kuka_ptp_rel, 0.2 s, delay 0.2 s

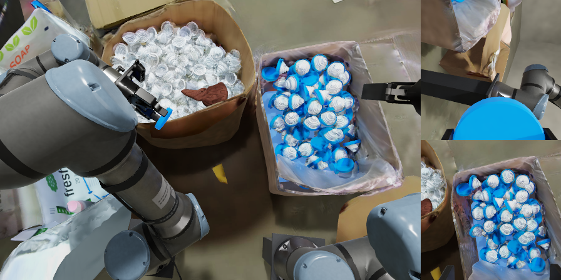R joints -72 -52 -113 -78 82 16, 367 -291 856, 47 0 -88, 0 -100 0, 88. L joints -53 -115 -101 -124 65 75, 386 213 589, -43 -85 -30, -3 -32 95, 78. Camera 107 8 1310, 29 8 -95, 10 -99 -5

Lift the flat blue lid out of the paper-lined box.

L: PTP_REL {A1 -3.67, A2 -1.49, A3 2.21, A4 -6.97, A5 -3.90, A6 3.91}
L: GRIP(59.6)
